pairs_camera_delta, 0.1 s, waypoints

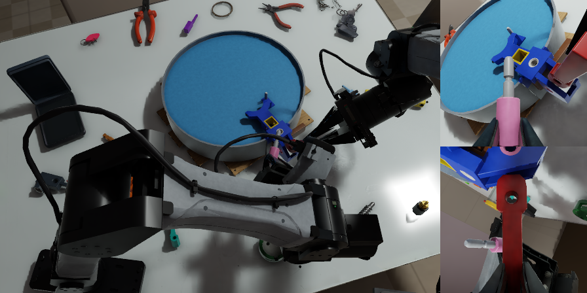R 159 -10 680, -83 48 29, 52 85 7, 13. L 90 27 672, -10 -57 82, 87 34 34, 16. Camera 737, -7 -47 -88

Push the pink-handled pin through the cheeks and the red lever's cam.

R: position x=-1 y=+0 z=+5 rotation rx=-0.4 ry=-0.4 rz=+0.2 grip=-13 | L: position x=+0 y=+0 z=+0 rotation rx=-0.6 ry=+0.1 rz=-0.4 grip=-16
